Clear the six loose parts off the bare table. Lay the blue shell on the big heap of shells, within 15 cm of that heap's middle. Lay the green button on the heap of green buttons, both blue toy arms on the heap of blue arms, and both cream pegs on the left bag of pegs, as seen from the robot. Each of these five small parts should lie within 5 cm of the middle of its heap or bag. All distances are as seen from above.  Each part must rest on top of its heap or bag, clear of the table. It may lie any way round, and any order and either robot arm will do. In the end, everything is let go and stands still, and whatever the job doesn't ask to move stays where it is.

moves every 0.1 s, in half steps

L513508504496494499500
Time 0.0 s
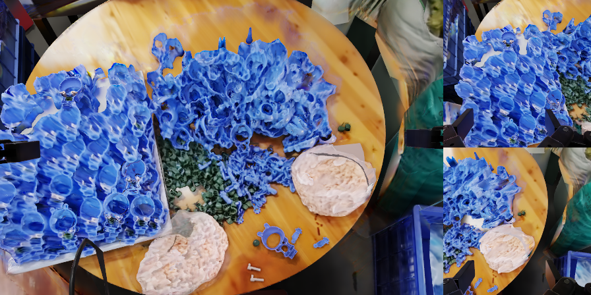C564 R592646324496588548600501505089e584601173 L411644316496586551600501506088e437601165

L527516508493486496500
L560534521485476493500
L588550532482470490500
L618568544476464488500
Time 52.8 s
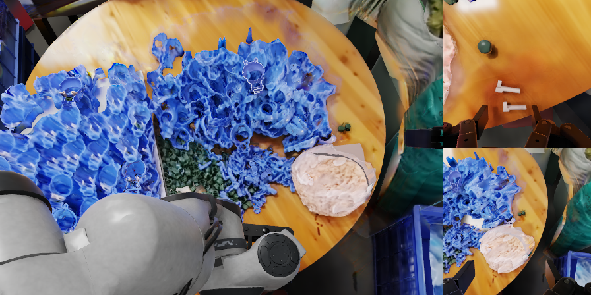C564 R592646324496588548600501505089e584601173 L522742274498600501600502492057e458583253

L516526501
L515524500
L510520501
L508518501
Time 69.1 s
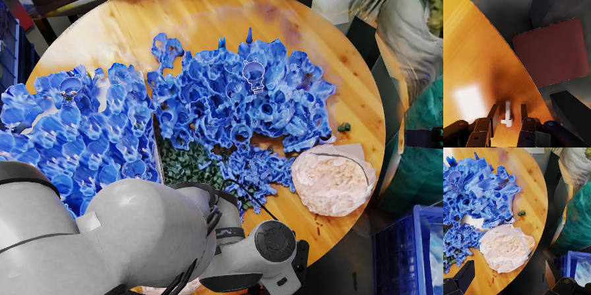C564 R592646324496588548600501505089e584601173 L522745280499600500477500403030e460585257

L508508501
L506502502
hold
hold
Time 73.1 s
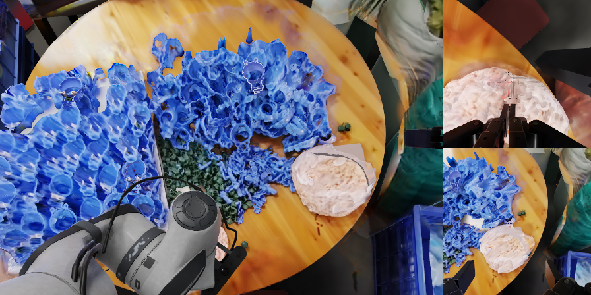C564 R592646324496588548600501505089e584601173 L483727279492599490436487424004e439574223

L460518487497514501496
L478516495500508500496
L487514500
L489512503
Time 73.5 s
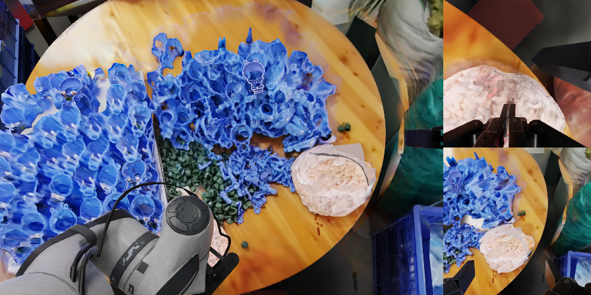C564 R592646324496588548600501505089e584601173 L480729277491599490433487427004e439574223

L491508503
L491504503
L491502503
L490502505
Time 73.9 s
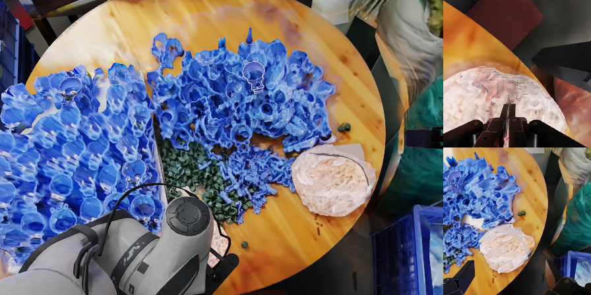C564 R592646324496588548600501505089e584601173 L480730277491599490433486427004e439574224

L490500505
L491502503
L493500502
L496500501
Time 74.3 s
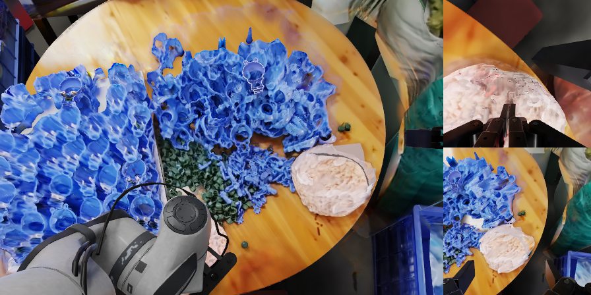C564 R592646324496588548600501505089e584601173 L479730278491599490433486427004e439574224

hold
hold
hold
hold
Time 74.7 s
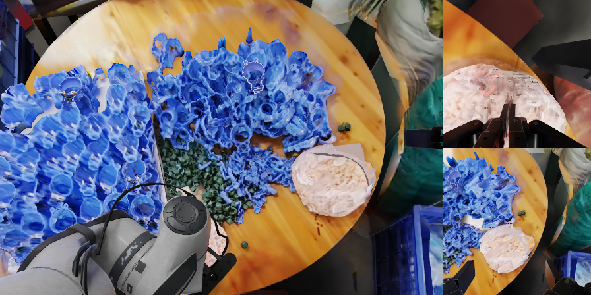C564 R592646324496588548600501505089e584601173 L479730278491599490432486428004e439574224

hold
hold
hold
L500498500502498501514
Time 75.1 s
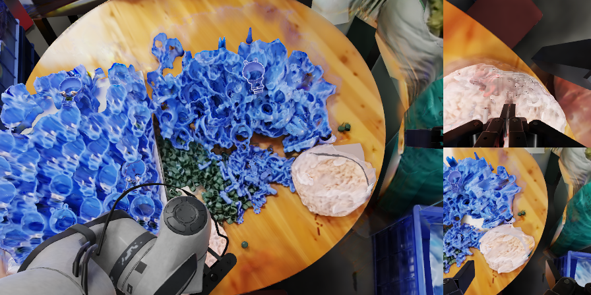C564 R592646324496588548600501505089e584601173 L479730278491599490432487428004e439574224

L500498500502498501513
L500498500500498500512
hold
hold
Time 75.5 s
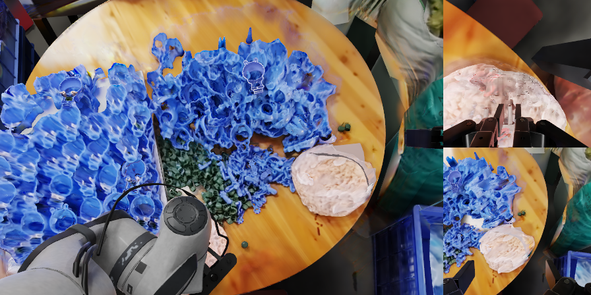C564 R592646324496588548600501505089e584601173 L479730278491599490432487428017e439574224

hold
hold
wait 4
L501484498
L503468499
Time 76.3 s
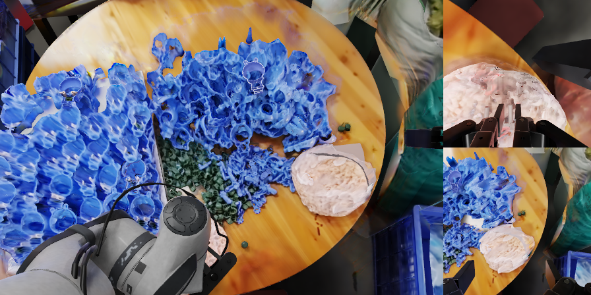C564 R592646324496588548600501505089e584601173 L479729278491599491433487427017e439574223

L526460510500500500500
L552454521503502499500
L599468540504502495524
L634486553504500493524
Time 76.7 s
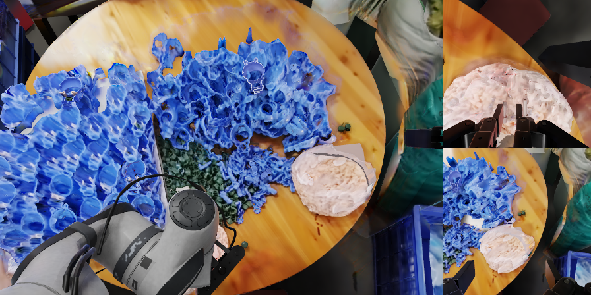C564 R592646324496588548600501505089e584601173 L485723283493600495433491426023e439574221

L658512563505500491522
L673536569503500490513
L656566564502500488505
L634588553497498489500
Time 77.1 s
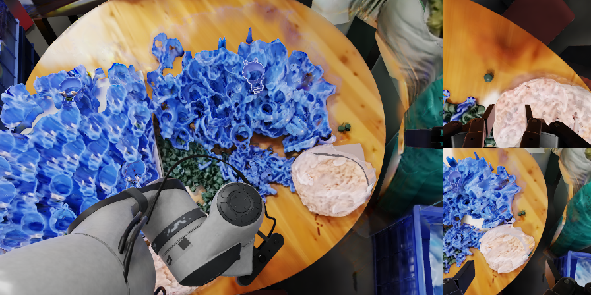C564 R592646324496588548600501505089e584601173 L505724292496600503432499427041e444575235

L594594534493498489500
L561590519492498493500
L536566513494498494500
L524544510495500496500
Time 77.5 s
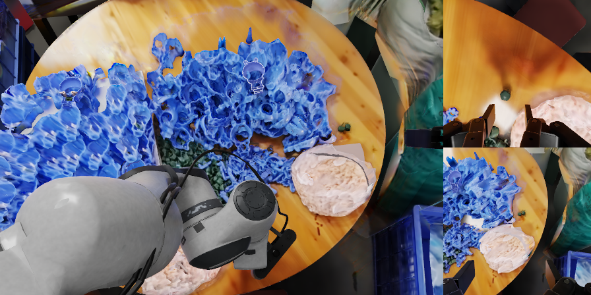C564 R592646324496588548600501505089e584601173 L513733294498600501433499426041e449580251

L521526507
L517516505
L515512505
L514512502
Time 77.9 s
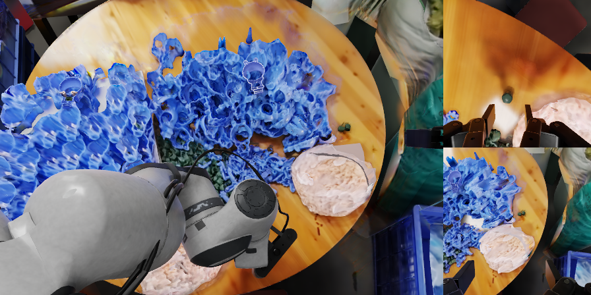C564 R592646324496588548600501505089e584601173 L514734295499600500432499426041e450581254

L512512502
L510512501
L506508502
L502504501
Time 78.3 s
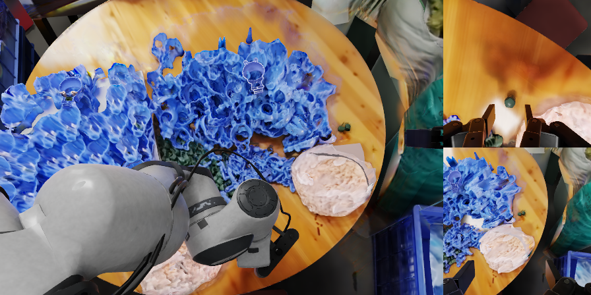C564 R592646324496588548600501505089e584601173 L515736295499600499432499426041e451582255

L499500502
hold
hold
hold
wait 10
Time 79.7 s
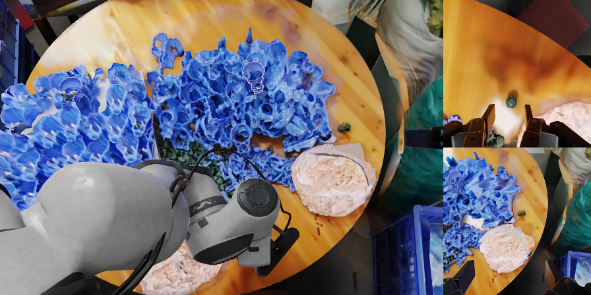C564 R592646324496588548600501505089e584601173 L515736295500600500432500426041e451582256

hold
L497500497
L497502497
L497502497
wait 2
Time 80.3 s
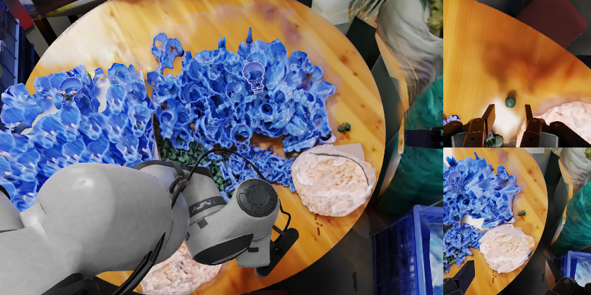C564 R592646324496588548600501505089e584601173 L515736295500600500432499426041e451582256

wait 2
L503508499
L505520497
L507528498
L509536497
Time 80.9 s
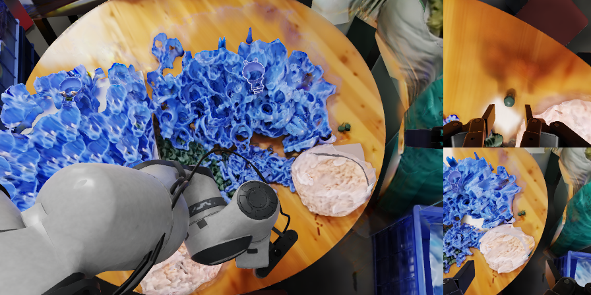C564 R592646324496588548600501505089e584601173 L514737295499600501431500427041e451582256

L514538496
L514538496
L515538498497496497500
L515534500497496497500
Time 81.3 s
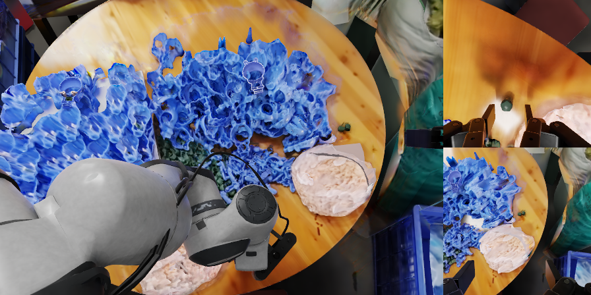C564 R592646324496588548600501505089e584601173 L514740295499600501431500428041e453583258

L516530501
L514526502
L514522502
L511520504
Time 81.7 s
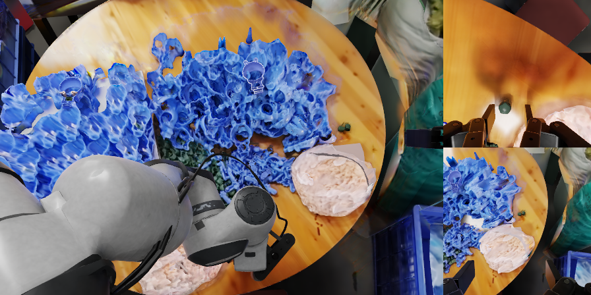C564 R592646324496588548600501505089e584601173 L514741294499600500431500427041e453584259

L510518503
L510518503
L512516502
L512516502
L513516500
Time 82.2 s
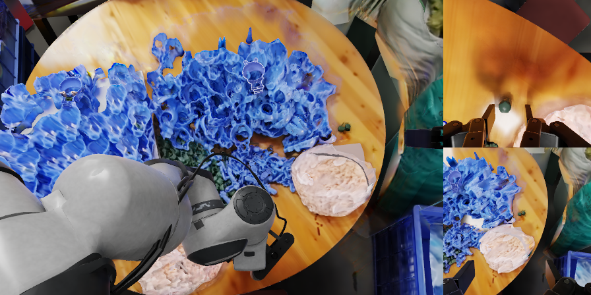C564 R592646324496588548600501505089e584601173 L514742295499600500431500427041e453584260

L513516500
L512516502
L510512501
L508508502
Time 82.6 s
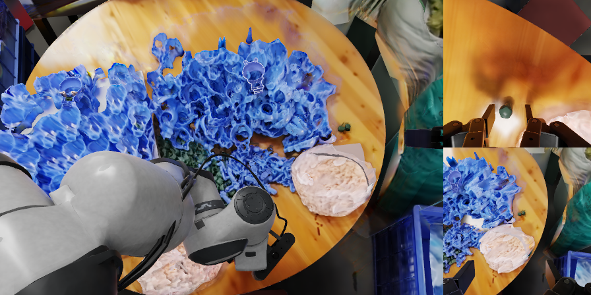C564 R592646324496588548600501505089e584601173 L515744294500600499432499426041e454585262

L505502504
hold
L499496502
L498496499
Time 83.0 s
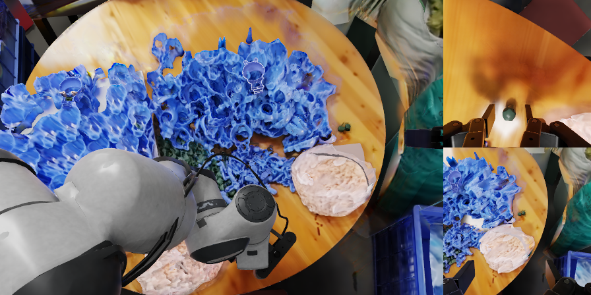C564 R592646324496588548600501505089e584601173 L516744295500600499432500426041e455586262

L496496499
L496496499
L496496499
L496496499
L496496499
L496496499
L496496499
L496496499
L496496499
L496496499
L496498499
L496498499
L497500497
hold
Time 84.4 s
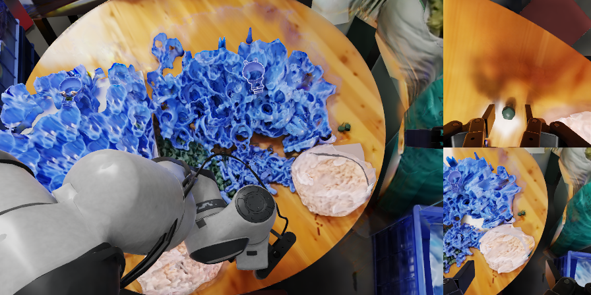C564 R592646324496588548600501505089e584601173 L515744295500600500432500426041e455586262

hold
hold
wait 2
L500500500500500500460
L500500500500500500460
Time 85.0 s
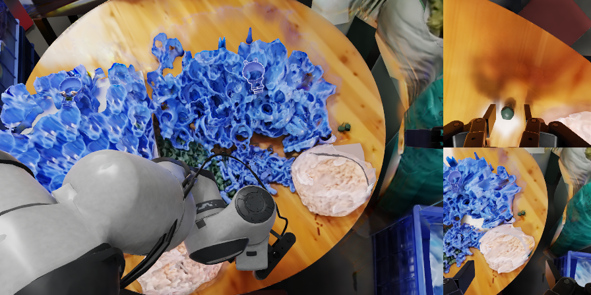C564 R592646324496588548600501505089e584601173 L515744295500600499432500426034e455586262

L500500500500500500462
L500500500500500500471
L500500500500500500480
L500500500500500500486
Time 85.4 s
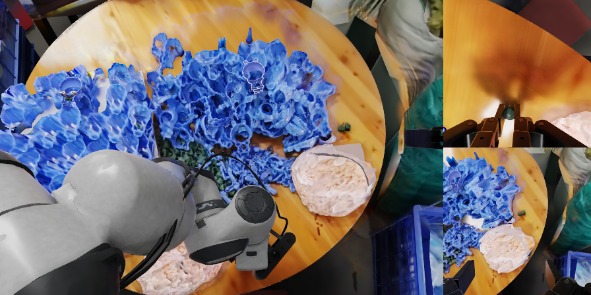C564 R592646324496588548600501505089e584601173 L515744295500600500432500426015e454585262

L500500500500500500486
L500500500500500500486
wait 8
L499482502
L499466502
L486444523
L472428543
L443432589
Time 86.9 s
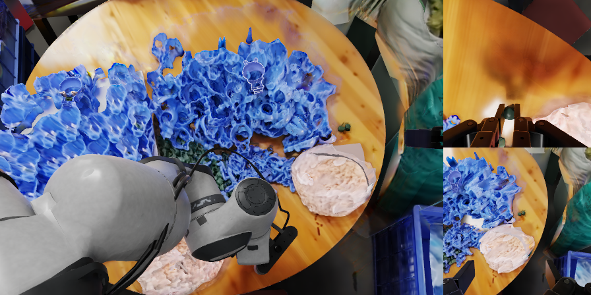C564 R592646324496588548600501505089e584601173 L514737298500600500433500426015e451583258

L419442623
L407458647
L408472658
L415484658
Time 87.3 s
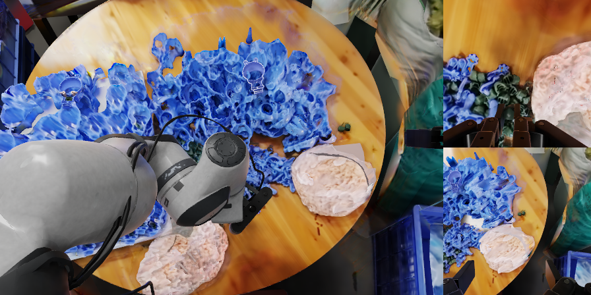C564 R592646324496588548600501505089e584601173 L500729319499600502433501425015e445581257

L424494654494502498490
L446516625492502498490
L464534602493504496490
L486550565493504496490
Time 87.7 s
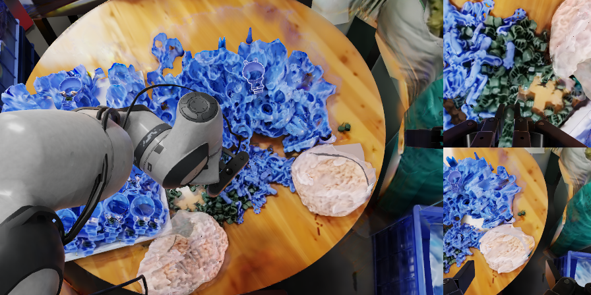C564 R592646324496588548600501505089e584601173 L489728337498600503434501425015e441583263

L498558539492504498490
L505552523494504498490
L509544518495504496490
L509532518
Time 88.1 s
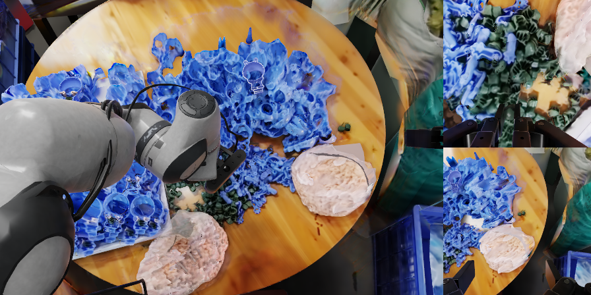C564 R592646324496588548600501505089e584601173 L488732339498600500434499425015e441585268

L509524518
L507520519
L505518516
L505518516
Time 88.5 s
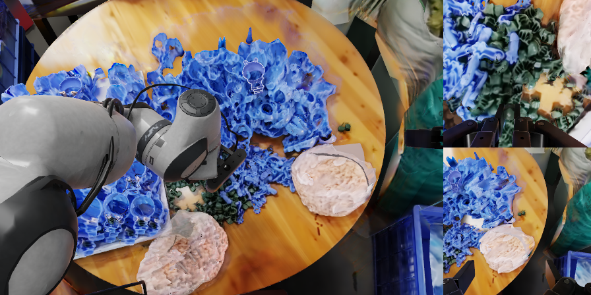C564 R592646324496588548600501505089e584601173 L489734340499600499433499425015e441587270

L505514512
L504510508
L501504503
hold
